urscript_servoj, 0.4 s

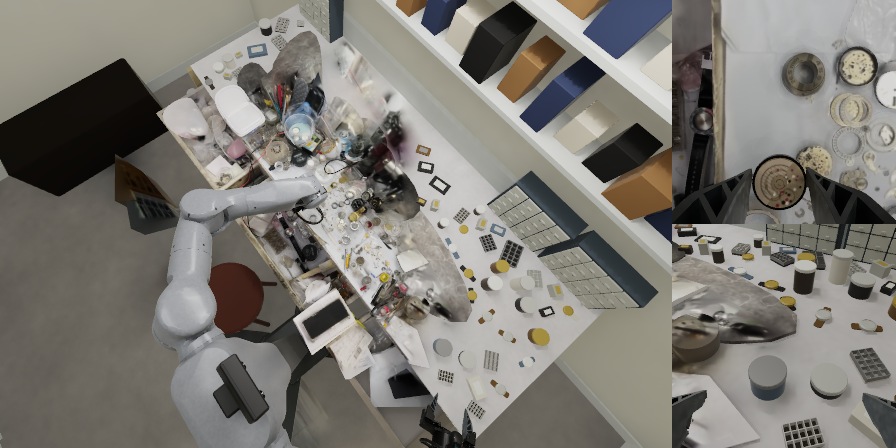R joints -13 21 -19 -112 69 -1 17, 371 -393 204, 78 32 -54, 40 -92 4, 82. L joints 37 -34 -20 -78 -156 -21 78, 432 382 56, 1 20 -98, 100 -2 1, 29. Camera 262 -3 1187, 17 22 -96, 79 -61 0
servoj([-0.2260, 0.3715, -0.3394, -1.9526, 1.2090, -0.0094, 0.3040]) # right
rq_move(1) # right
servoj([0.6429, -0.5849, -0.3469, -1.3673, -2.7278, -0.3674, 1.3586]) # left
rq_move(166) # left

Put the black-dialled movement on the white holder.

servoj([0.6554, -0.5535, -0.3170, -1.5066, -2.6923, -0.3093, 1.3492]) # left
rq_move(187) # left
